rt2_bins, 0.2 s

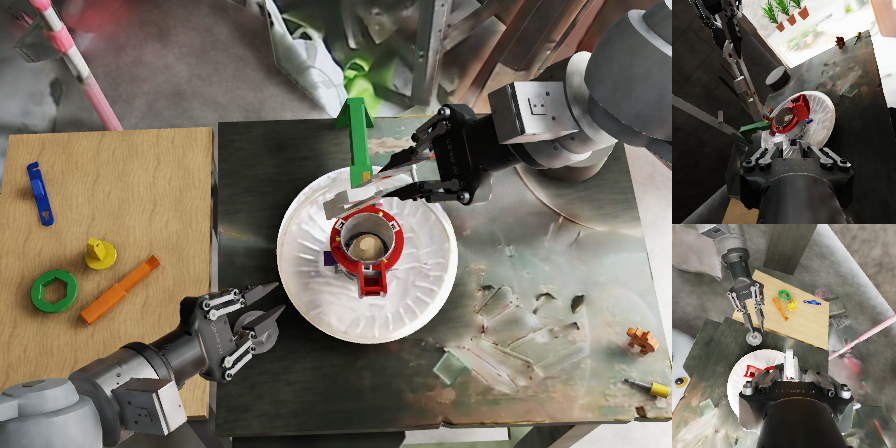R 481 41 252, 9 63 -77, 90 28 33, 21. L 401 153 119, 66 -56 -49, -72 -31 -62, 26. Camera 92 60 959, 43 4 -90, 8 -100 0

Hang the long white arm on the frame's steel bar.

0 125 129 130 111 121 151 255 128 128 128 128 128 128 191
